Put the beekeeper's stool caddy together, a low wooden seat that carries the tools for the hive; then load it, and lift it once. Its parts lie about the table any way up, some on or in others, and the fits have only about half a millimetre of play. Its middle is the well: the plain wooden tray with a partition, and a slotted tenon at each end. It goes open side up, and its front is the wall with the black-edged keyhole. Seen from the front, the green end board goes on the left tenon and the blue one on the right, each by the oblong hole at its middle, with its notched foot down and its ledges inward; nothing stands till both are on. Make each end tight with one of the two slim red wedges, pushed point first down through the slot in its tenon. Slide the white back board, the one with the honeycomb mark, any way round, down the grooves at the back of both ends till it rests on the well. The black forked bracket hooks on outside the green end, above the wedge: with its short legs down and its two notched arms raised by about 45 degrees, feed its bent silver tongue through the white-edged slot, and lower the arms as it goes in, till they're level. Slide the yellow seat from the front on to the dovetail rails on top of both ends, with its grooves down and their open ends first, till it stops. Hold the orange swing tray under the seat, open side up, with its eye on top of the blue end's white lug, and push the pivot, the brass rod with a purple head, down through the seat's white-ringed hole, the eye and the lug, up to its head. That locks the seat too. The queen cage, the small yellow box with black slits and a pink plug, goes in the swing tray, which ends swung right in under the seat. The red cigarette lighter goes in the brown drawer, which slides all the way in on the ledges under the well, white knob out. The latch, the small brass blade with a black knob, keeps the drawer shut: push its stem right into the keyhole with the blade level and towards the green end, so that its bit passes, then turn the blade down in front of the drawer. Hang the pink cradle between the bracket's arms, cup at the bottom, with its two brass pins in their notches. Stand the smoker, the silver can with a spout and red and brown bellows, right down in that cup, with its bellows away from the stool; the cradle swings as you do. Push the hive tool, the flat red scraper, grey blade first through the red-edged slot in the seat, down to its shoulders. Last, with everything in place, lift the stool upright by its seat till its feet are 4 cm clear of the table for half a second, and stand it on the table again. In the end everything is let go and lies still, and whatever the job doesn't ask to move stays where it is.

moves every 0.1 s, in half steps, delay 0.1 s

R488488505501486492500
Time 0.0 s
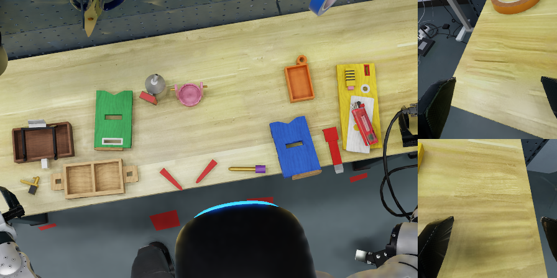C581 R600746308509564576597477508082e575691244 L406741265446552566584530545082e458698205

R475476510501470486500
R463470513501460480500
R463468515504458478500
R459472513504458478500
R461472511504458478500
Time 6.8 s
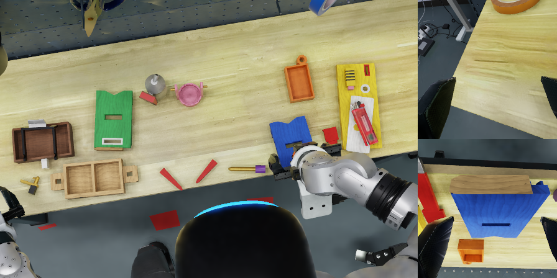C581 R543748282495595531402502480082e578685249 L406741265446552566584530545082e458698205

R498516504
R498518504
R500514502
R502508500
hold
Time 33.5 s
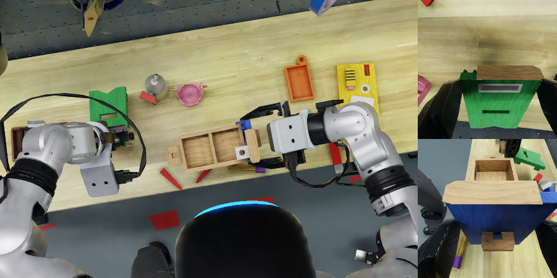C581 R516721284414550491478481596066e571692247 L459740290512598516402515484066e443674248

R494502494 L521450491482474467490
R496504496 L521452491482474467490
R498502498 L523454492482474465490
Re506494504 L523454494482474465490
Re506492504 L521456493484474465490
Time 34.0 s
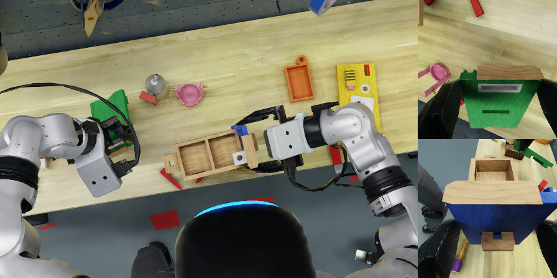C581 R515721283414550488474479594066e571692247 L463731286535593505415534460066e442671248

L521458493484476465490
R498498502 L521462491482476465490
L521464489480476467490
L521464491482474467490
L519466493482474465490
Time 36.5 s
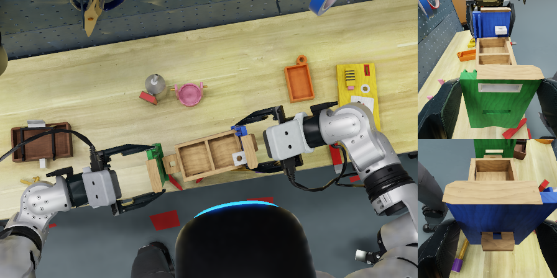C581 R515721283414550488474479594066e571691248 L483721272594518527524520405066e440682234

hold
hold
hold
L504498500500502496490
L510500503501504492490
L510500503500504494490
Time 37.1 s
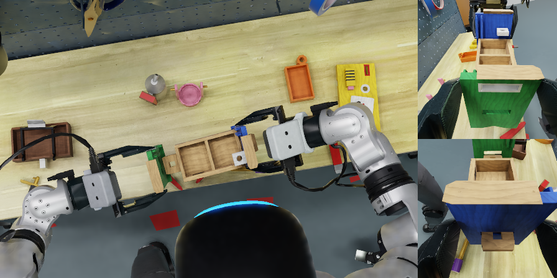C581 R515721283414550488474479594066e571691248 L484721272595516528525519405066e441683233

L506498506
L508496505
L514496505
L518496503
L516498503
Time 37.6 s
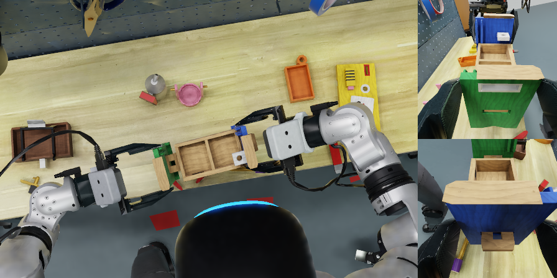C581 R515721283414550488474479594066e571691248 L486721273595513528525519405066e442684234

L512498501
L512500501
L514498503
L512498503
L514498501
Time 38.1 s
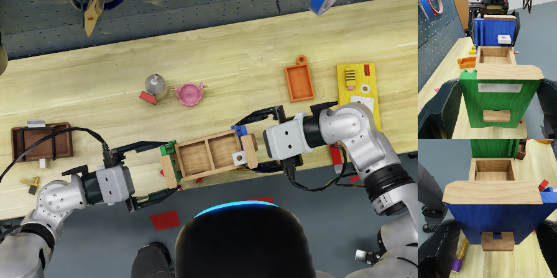C581 R515721283414550488474479594066e571691248 L489721274595514528525519405066e442684235

L514498501
L512498501
L508498501
L504498500
L504498500
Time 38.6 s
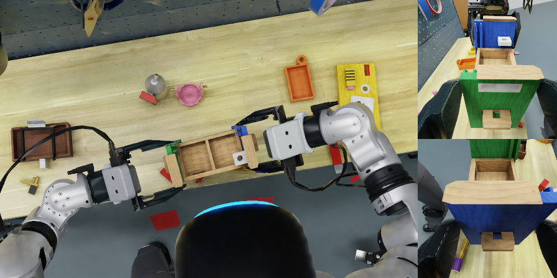C581 R516721283414550488474479594066e571691248 L491721274595514528525518405066e442684235

hold
L502496500
hold
hold
hold
hold
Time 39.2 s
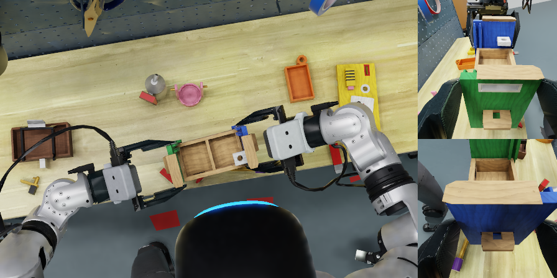C581 R516721283414550488474479594066e571691248 L491721274595515527524519405066e442683235

L502498500502500500514
L502498500502500500511
L500500500500500500510
L498504500
L496504500
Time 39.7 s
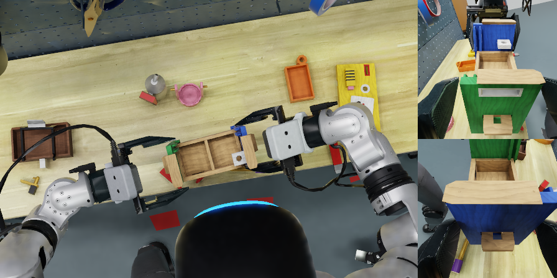C581 R515721283414550488474479594066e571691248 L492720274595514526524520405076e442683236

L496502502
L496502502
hold
hold
hold
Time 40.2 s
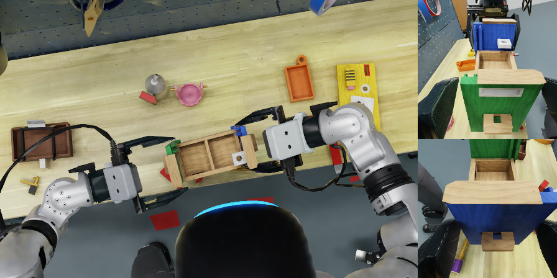C581 R515721283414550488474479594066e571692248 L491720275595514527524519405076e442683235

R477508508492512499490 L476498494500496500500
R455516517484522499490 L455494489
R438524522476530496490 L442494494494480502500
R440528526476532494490 L444498500488470503500
R444534532476536494490 L456502499484464503500
R451540541478540492490 L466506498482464501500
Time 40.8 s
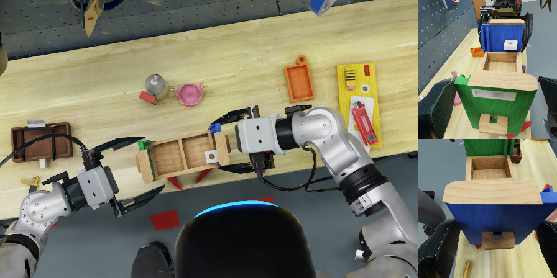C581 R503723284412547490485492599066e565694249 L480720276589518542539516409077e438679231

R471548542485536491490 L471510492482466503500
R493554542491532489490 L473514486480470503500
R511544541499526488490 L475516484478470502500
R516528535501520490490 L473518486478468502500
R500504500 L464514501480458505500
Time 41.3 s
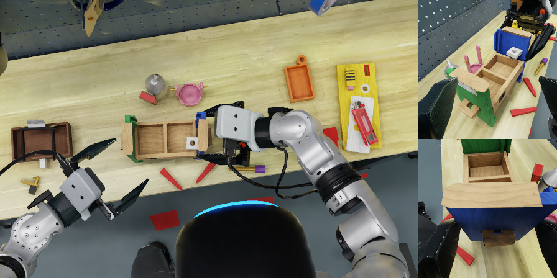C581 R498732290414551504505502600066e558696250 L472721276573528562564506423078e435673226

R492498497 L462512505480458505500
R494500498 L460514503480458505500
R494500498 L460516503480458503500
R494500496 L460516501480458505500
L460514501480456505500
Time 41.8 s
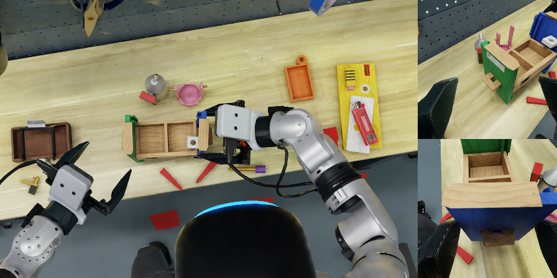C581 R498732290414551503505502600066e558696251 L464723278549540578585500447078e433667224

L462514499480460505500
L468514498482466503500
L472512498486472503500
L484506499492482501500
L488504499494486502500
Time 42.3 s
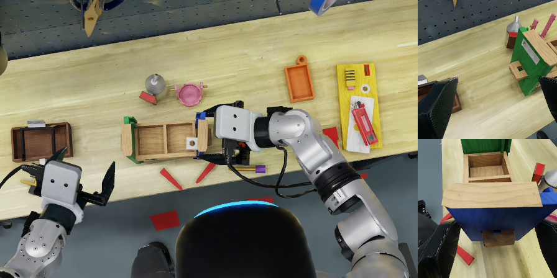C581 R498732290414551502504502600066e558696250 L457725279526551582596498471078e433663223

L488504501494486502500
L484504501494484502500
L484502503492484501500
L484502503492484503500
L490502501496490502500
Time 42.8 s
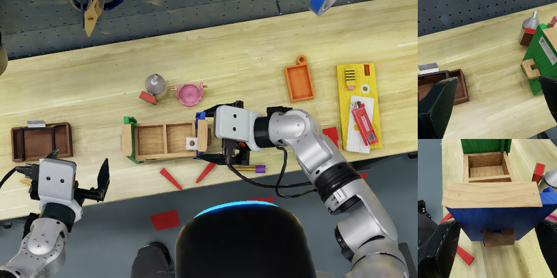C581 R498732290414551502504502600066e558696250 L453725280516555582598498483078e433662223

hold
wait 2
R502506500500502498490
R502512500500502496490
R502512500
R502516500498502494490
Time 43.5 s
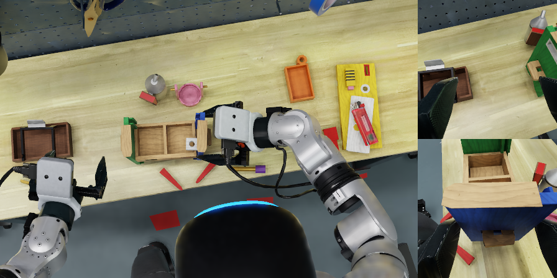C581 R498733290414552502504502600066e558696251 L452726280512556582599498486078e433662223

R502518502499502492490
R502516502500502494490
R504516502
R504514500500502496490
R504516500
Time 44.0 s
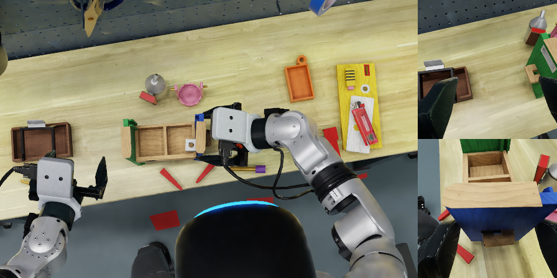C581 R497735290416554503504502600066e557696251 L453726280513556582599498486078e433662223

R504516500
R504512502
R504508502
R504504502
R504504502
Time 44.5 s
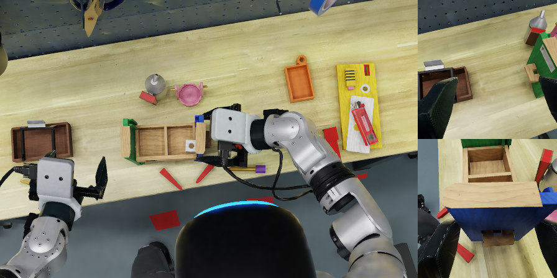C581 R497737290416555502504502600066e556696251 L453726280513556582599498486078e433662223

R504504502
R504504502
R504504500
R504504500
R502504500
R502504500
R502504500
R502504500
R504504500
R502504500
R502502500498502498514
R502504500498502498511
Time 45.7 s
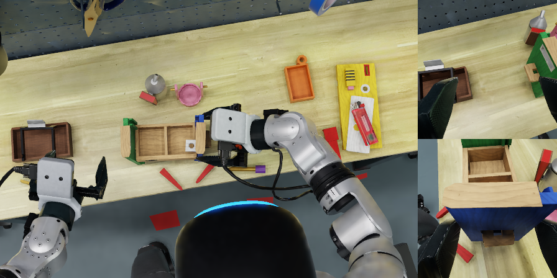C581 R497737290416555503505502600066e556696251 L453726280513556582599498486078e433662223

R502502500498500500509
R496494496
R496494498
R496494500
R496494500
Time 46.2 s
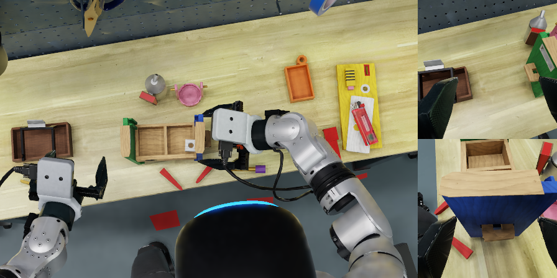C581 R498738290417556503505502600076e556696251 L453726280513556582599498486078e433662223

R498496500
hold
hold
hold
hold
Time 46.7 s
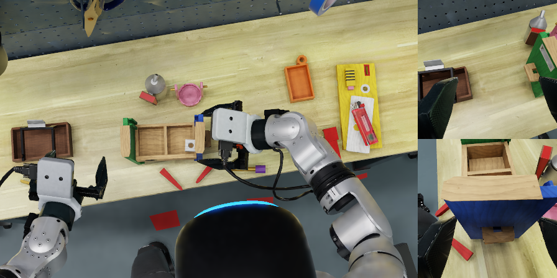C581 R498737290417555503505502600076e556696251 L453726280513556582599498486078e433662223

hold
L506504502496514504500
L512508505493528508500
L516512507489538513500
L513512509489540515500
L513512509489542515500
L512512507489540515500
